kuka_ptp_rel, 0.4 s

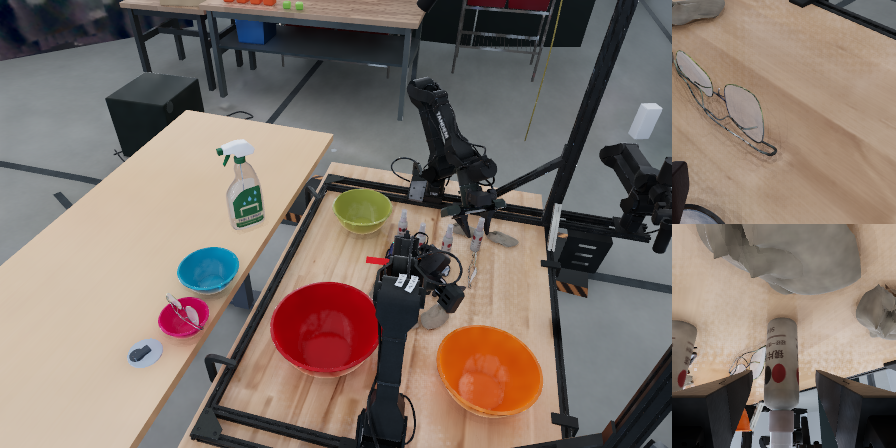R joints 44 54 10 -3 11 11, -147 -262 57, -34 61 -71, -87 -49 0, 52. L joints 5 108 52 23 44 26, -85 4 112, -65 -64 -41, -70 71 -1, 79. Camera -33 887 981, 21 -74 -64, -96 -27 0

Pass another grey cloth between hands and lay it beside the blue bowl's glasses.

R: PTP_REL {A1 0.38, A2 -3.61, A3 0.34, A4 -4.05, A5 0.27, A6 0.29}
R: GRIP(53.8)
L: GRIP(79.6)
